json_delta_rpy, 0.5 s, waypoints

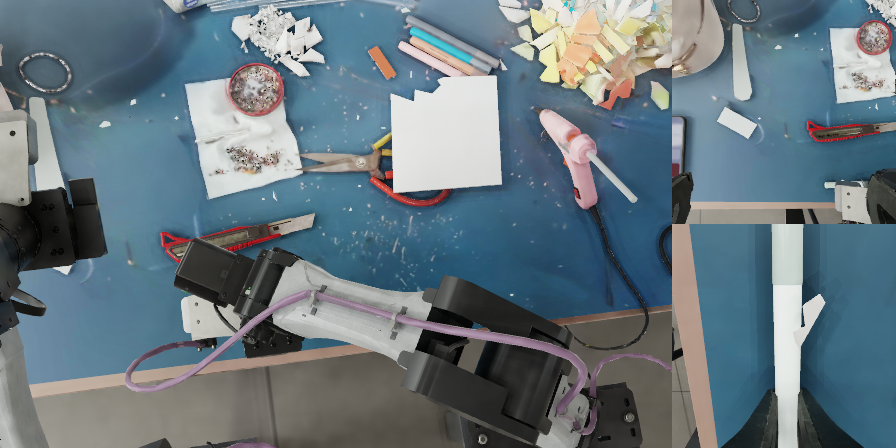R 179 94 18, -1 12 -99, 100 1 -1, 9. L 277 269 308, 46 -2 -89, -2 -100 1, 90. Camera 61 23 1056, 21 -3 -98, -14 -99 0

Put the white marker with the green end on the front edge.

{"right": {"position": {"x": 0.0, "y": -0.9, "z": -2.2}, "rotation": {"roll": -0.2, "pitch": 0.0, "yaw": -0.5}, "grip": 0.00}, "left": {"position": {"x": -0.1, "y": -0.1, "z": 0.1}}}
